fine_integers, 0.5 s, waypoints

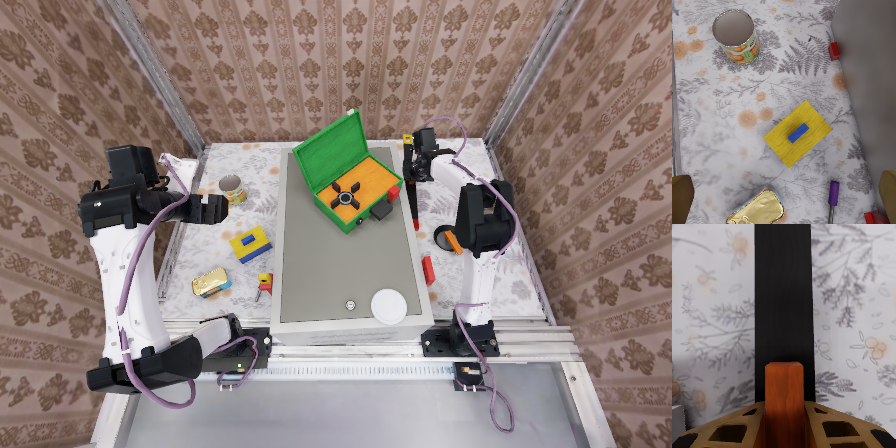R 537 -236 64, 52 1 -86, -7 -100 -5, 16. L 258 330 304, 57 -8 -82, -13 -99 1, 92. Camera -108 3 845, 50 3 -87, 0 -100 -3
53711,-23565,6359,-29913,1266,-8319,1591,25808,32987,30442,29461,-1883,9339,9166

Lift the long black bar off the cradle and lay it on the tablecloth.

54191,-24707,3447,-30520,1926,-8257,0,25800,32976,30435,29460,-1882,9335,9276
